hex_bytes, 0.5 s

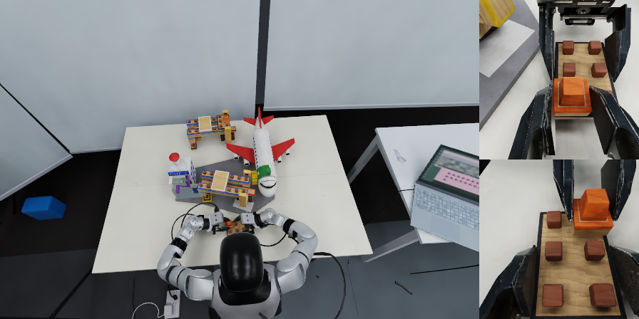R -38 1137 332, -85 50 -14, -16 0 99, 63. L -76 1118 342, 85 51 14, 17 -1 -99, 31. Camera 1153, -2 85 52, 100 2 0

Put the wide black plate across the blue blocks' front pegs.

8158047F68118107F45C78427FD7E380680C809C31
